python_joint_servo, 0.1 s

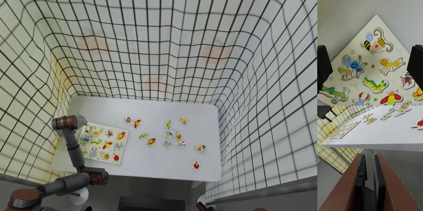R joints 28 -102 -75 -106 114 56 -105, 99 -258 82, 69 66 -29, 51 -73 -46, 7. L joints -115 -107 74 -119 23 119 -25, 471 447 116, 31 0 -95, 59 -78 19, 72. Camera 49 -38 1311, 45 2 -89, 6 -100 1
right.servo_j([0.493, -1.777, -1.305, -1.847, 1.981, 0.985, -1.832])
right.gripper.move(0.007)
left.servo_j([-2.006, -1.864, 1.300, -2.082, 0.405, 2.079, -0.429])
left.gripper.move(0.072)

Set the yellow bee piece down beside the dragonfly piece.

right.servo_j([0.610, -1.808, -1.380, -1.893, 1.845, 0.865, -1.706])
right.gripper.move(0.005)
